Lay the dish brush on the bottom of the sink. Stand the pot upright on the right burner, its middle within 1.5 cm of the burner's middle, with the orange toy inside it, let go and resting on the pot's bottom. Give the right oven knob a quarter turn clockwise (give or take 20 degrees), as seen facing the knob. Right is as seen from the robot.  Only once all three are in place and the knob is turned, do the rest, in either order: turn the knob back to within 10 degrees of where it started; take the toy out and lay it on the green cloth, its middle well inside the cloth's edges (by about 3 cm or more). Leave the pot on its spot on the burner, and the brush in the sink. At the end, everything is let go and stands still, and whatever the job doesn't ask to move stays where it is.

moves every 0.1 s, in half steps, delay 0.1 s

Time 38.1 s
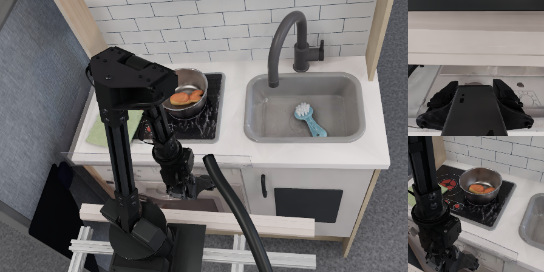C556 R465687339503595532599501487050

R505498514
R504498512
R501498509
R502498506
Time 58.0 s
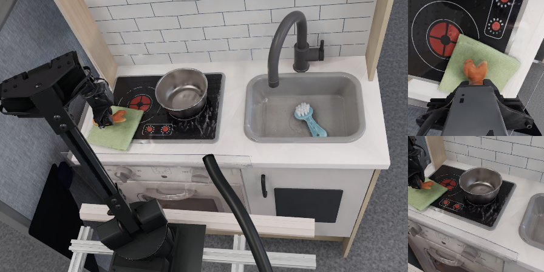C556 R418666374499600503488497599019

R501526494
R500526493
R500520493497500499523
R503514493496500498523
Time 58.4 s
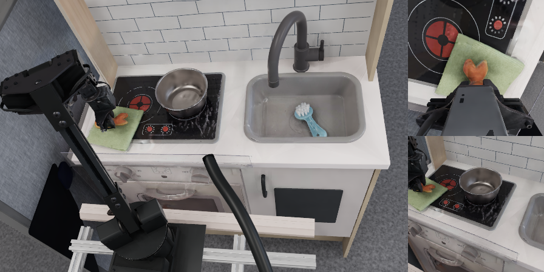C556 R418669374499600503488497599021

R501510494499500498517
R501508494
R499508496
R499508496
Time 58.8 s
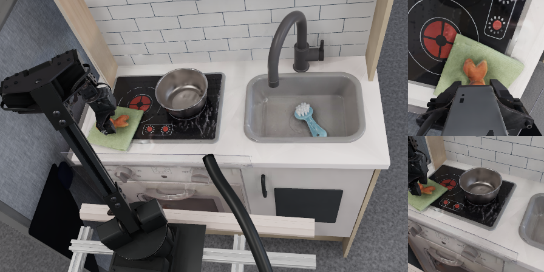C556 R418669374499600502488498599040

R499506496
R501504497
hold
hold
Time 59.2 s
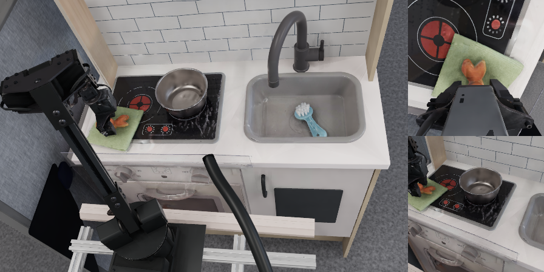C556 R418670374499600502489498599040

hold
hold
R499456506500500500511
R500410510500500500511
R498388511501500502506
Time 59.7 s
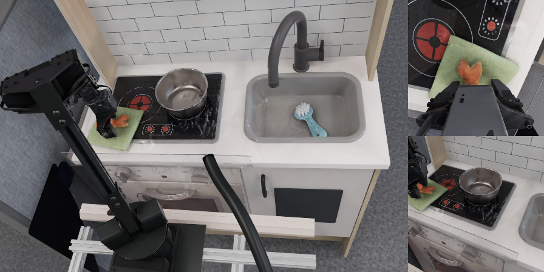C556 R419668372501600498489502599047

R493380515508500504500
R496426508
R497466507
R498488501
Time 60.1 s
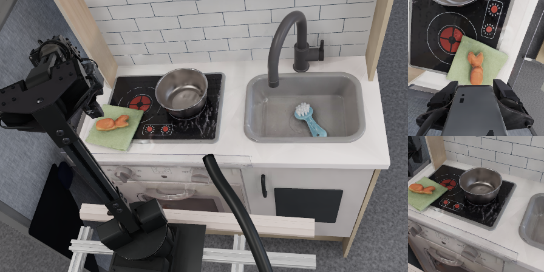C556 R419651374500600501490499599050

R498492501
R498492501
R498492501
R498494501
R498496501
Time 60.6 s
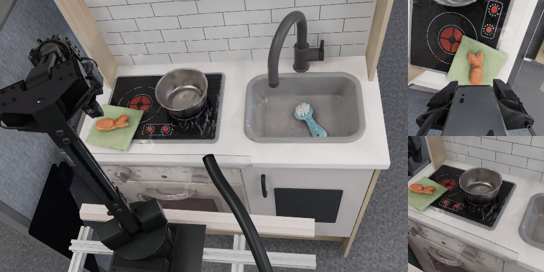C556 R419651374501600501489500599050

R498496501
hold
hold
hold
hold
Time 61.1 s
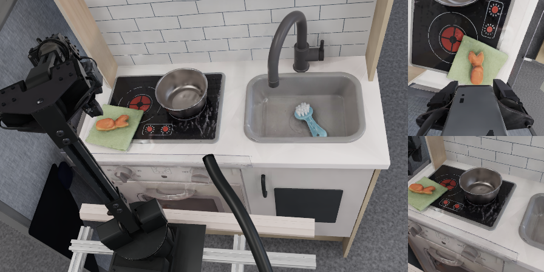C556 R419651374500600501489499599050

hold
hold
hold
hold
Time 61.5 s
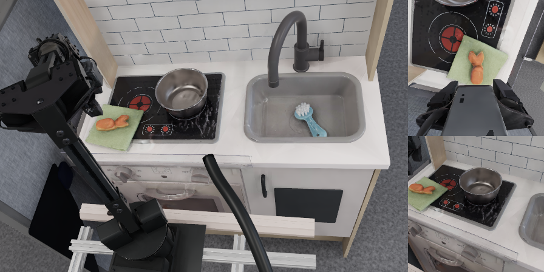C556 R419650374500600501489499599050

hold
hold
hold
hold
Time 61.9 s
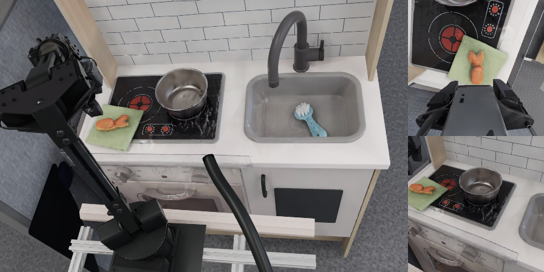C556 R419650374500600501489499599050

hold
hold
hold
hold
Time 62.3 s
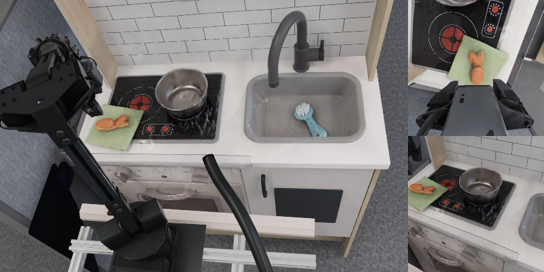C556 R419650374500600501489499599050

done
